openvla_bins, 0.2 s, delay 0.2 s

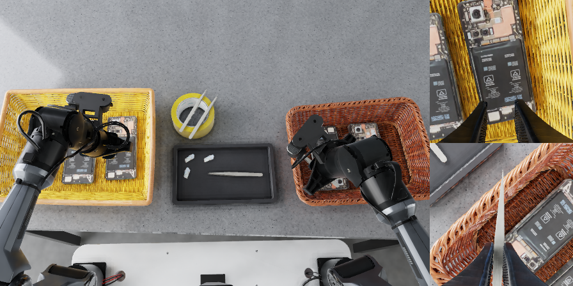R 220 50 786, -8 13 99, 65 -75 15, 8. L -236 11 798, 4 17 99, 99 11 -6, 24. Camera 861, 1 -35 -94

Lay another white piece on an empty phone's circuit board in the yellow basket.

144 125 129 127 134 146 4 146 132 127 128 131 132 63
